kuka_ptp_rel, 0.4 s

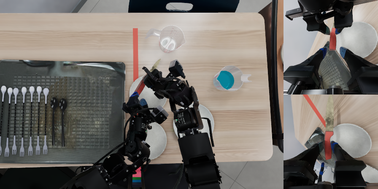R joints 41 3 -21 36 69 -28 -46, 405 -38 82, 31 45 -84, -55 -64 -54, 19. L joints -17 -5 61 70 27 20 48, 343 -10 102, 84 -3 -54, -47 -53 -71, 38. Camera 295 11 857, 7 -4 -100, 1 -100 4

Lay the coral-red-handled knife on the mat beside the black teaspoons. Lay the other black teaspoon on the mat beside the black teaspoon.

R: GRIP(0.0)
L: PTP_REL {A1 -5.05, A2 3.41, A3 -1.44, A4 -10.67, A5 -3.95, A6 -3.31, A7 -5.60}
L: GRIP(34.6)
